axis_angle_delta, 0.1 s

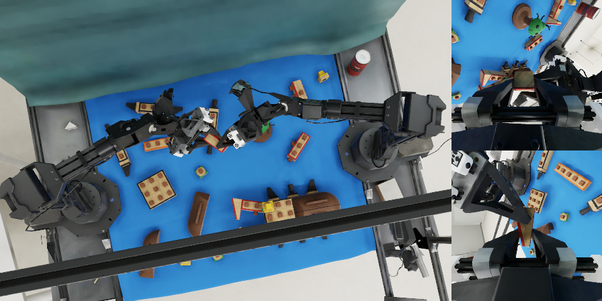R 64 12 252, -21 81 -54, 44 -42 -79, 18. L 90 42 257, -10 -68 -72, 41 -69 59, 31. Camera -193 47 1399, 20 -3 -98, -18 -98 0

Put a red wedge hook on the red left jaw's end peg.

right gripper: 0.0
left position: 0.1 0.1 -0.4; rotation: 0.93 -0.06 -0.36 0.6; gripper: 0.0
